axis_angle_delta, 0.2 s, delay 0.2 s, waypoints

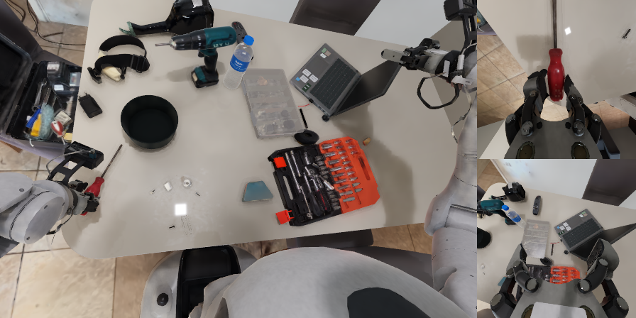R 565 -347 375, 80 22 -56, 27 -96 0, 121. L 279 391 46, 23 -9 -97, -40 -92 -1, 30. Camera 162 191 705, 31 -28 -91, -8 -96 27

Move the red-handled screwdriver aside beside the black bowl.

left position: 4.5 0.1 0.0; rotation: -0.07 -0.07 0.99 9.3; gripper: 0.0
